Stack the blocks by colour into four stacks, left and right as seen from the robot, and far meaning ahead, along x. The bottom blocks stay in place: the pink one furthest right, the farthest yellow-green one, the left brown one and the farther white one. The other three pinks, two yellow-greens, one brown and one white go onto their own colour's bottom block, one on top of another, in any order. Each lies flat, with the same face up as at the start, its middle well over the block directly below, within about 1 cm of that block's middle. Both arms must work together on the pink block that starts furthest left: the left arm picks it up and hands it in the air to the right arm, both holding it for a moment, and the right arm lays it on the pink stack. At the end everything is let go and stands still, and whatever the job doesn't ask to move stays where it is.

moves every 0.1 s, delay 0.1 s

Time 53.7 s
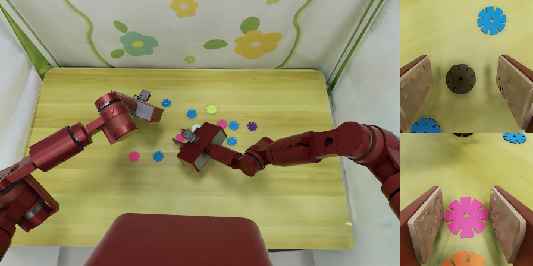C568 R481731340435557550561500579032e570630298 L457725361517591539592500461048e392668286

R500500500500500500493
R500500500500500500493
R500487500
R500473500
R500480502
R500493502
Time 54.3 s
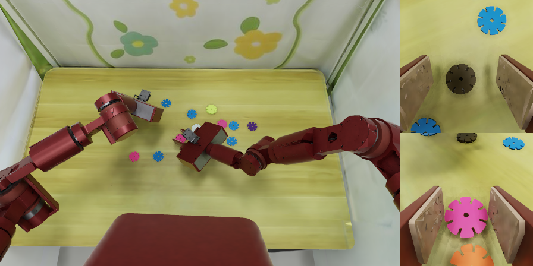C568 R482726340435557550561501579032e570625299 L457725361517591539592500461048e392668286

hold
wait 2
R509501502500501500490e502497501
R534502506500506500490e506489502
R565502512500512500490e511480504
R585499518500516500490e514476504
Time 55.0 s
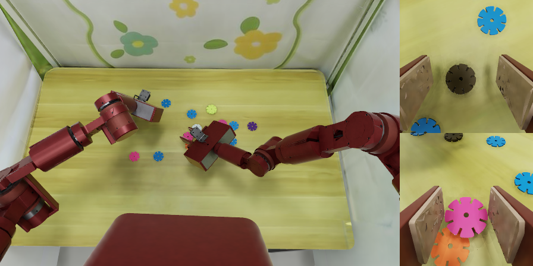C568 R492726340438558553566501575032e571621299 L457725361517591539592500461048e392668286

R585495520501516499490e514477503
R561494515501512499490e510484502
R526496507501505500490e504493501
R504498502
hold
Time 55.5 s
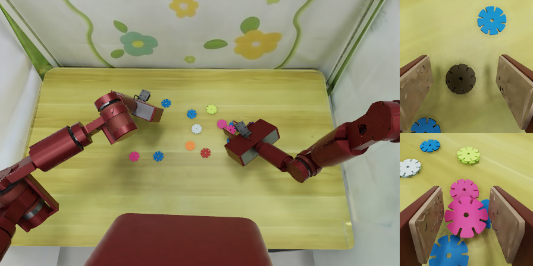C568 R522725346450558565579499561032e576613300 L457725361517591539592500461048e392668286

hold
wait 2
R493504508e496504499
R481511521e491513498
R479511523e490515497
R489506510e495508499
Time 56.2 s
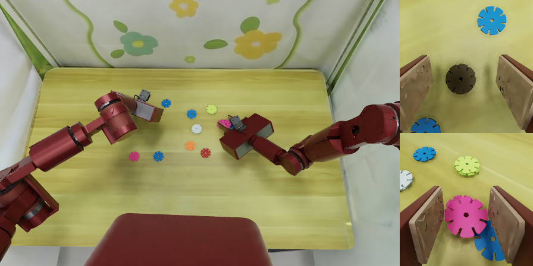C568 R518726352450557566579499561032e574615300 L457725361517591539592500461048e392668286

R497502501
hold
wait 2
R500502499
R500504499
R499503499500500499514
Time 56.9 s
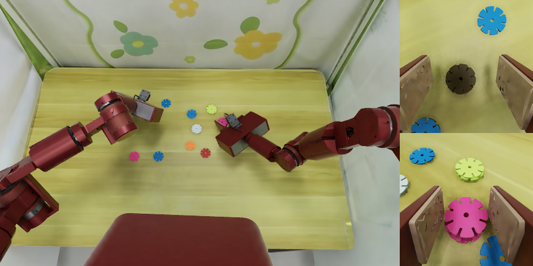C568 R516728354450557565579499561032e573618300 L457725361517591539592500461048e392668286

R499501499500500500507
hold
hold
hold
hold
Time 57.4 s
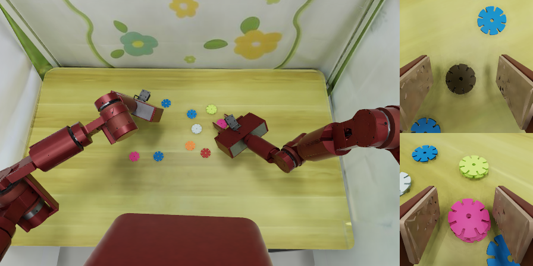C568 R515728353450557565579500561039e573618299 L457725361517591539592500461048e392668286

hold
R501488500500500500508
R500475500500500500508
R500481502
R500494502e505496502
Re505501501
hold
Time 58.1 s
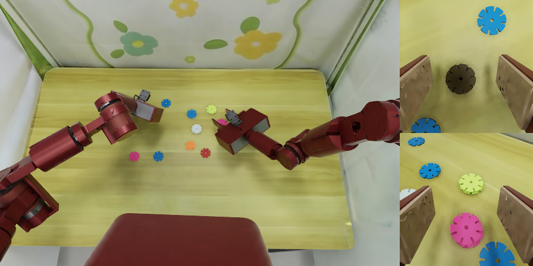C568 R515722354450557566579500561046e574612300 L457725361517591539592500461048e392668286

hold
hold
L499502494498500500500e499501499
L497505481493499501500e499502498
L494508464488499503500e500504497
L492508450485499505500e499506495
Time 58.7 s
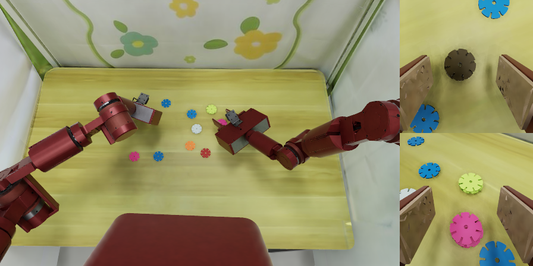C568 R515722354450557566579500561046e574612300 L456726356514593533593499462048e392669286

L489506442483500506500e499506494
L487503441482501506500e499506494
L487500446484501506500e500506495
L488498458487501505500e500505496
L492498474492501503500e500503497
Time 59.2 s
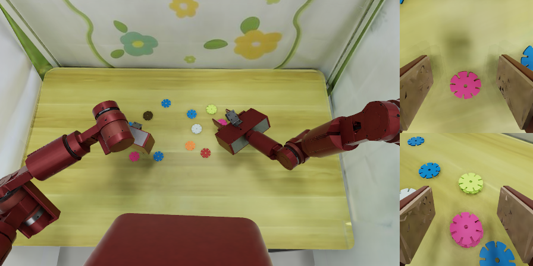C568 R515722354450557566579500561046e574612300 L448728328503600504593499462048e391672283

L497499490497501502500e500501499
hold
hold
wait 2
L501506500e500502498
L501517500e500505495
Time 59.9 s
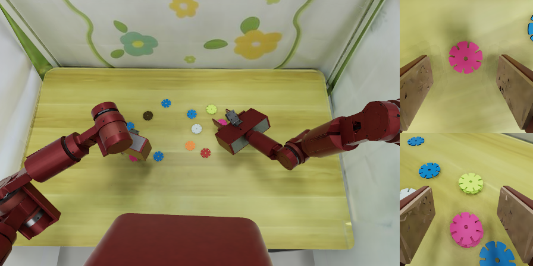C568 R515722354450557566579500561046e574612300 L446728324500600499592500462048e391672282

L500519500e500506494
L500510500e499503497
L500502500
hold
hold
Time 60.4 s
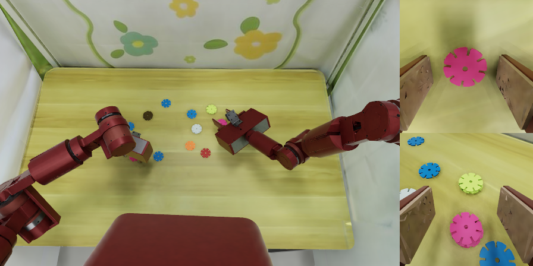C568 R515722354450557566579500561046e574612300 L446733323500600499592500462048e391674281

hold
L501501500500500500489
L501501500500500500489
L500502500
L500503500
L500502500500500500487
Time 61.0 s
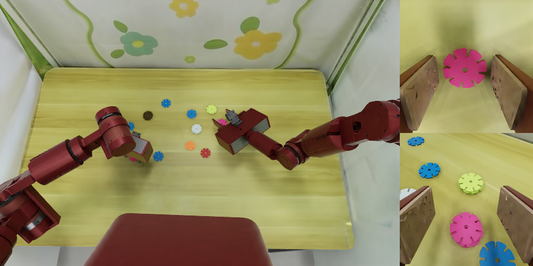C568 R515722354450557566579500561046e574612300 L447733324500600499592500462039e391674281

L501501500500500500487
L501501500500500500494
L500501500500500499494
L500501500500500499494
L501487500500500500504
L502473500
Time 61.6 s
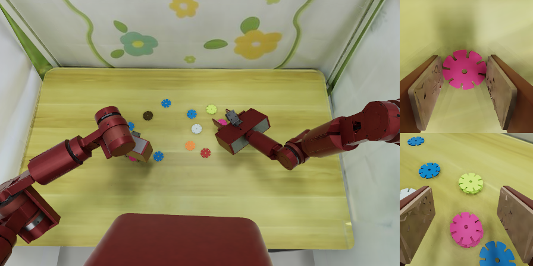C568 R515722354450557566579500561046e574612300 L446733324500600499592500462032e391674281

L501482501
L500495501
hold
hold
R493499488500497500500e499499500
R475496458501488500500e499500500
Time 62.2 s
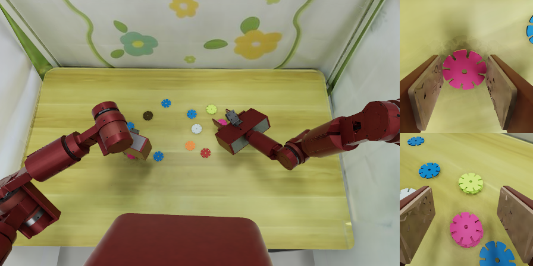C568 R515722353450557565579500562046e574613300 L447727324500600500592500461032e391672283

R456487425503479503500e500502500
R446472403505475507500e500503501
R447458400506476510500e500503501
R457453416506481511500e500503501
R475466448504488508500e500502500
